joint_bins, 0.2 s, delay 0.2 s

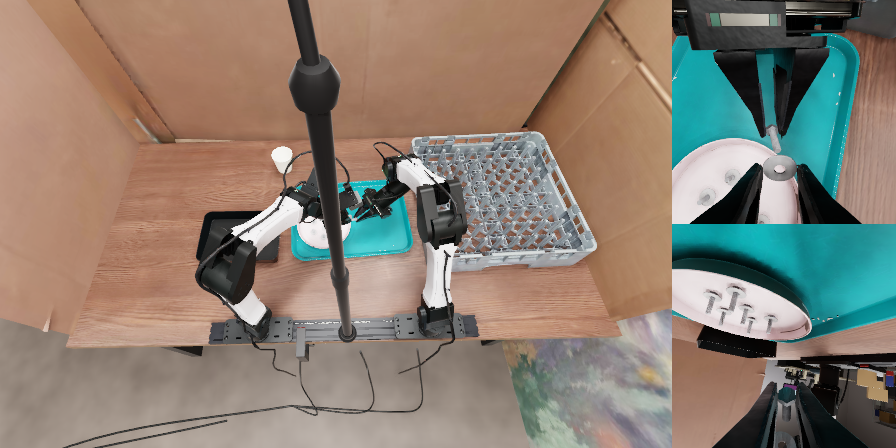R joints 11 120 89 -73 -50 59, 327 -57 104, -27 73 -63, -86 -48 -18, 10. L joints -33 92 66 -32 23 33, 304 -18 146, 20 -59 -78, -95 -32 0, 20. Camera -187 10 989, 49 0 -87, -2 -100 -2

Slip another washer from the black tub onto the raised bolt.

128 129 129 127 129 128 0 128 128 128 128 128 128 27
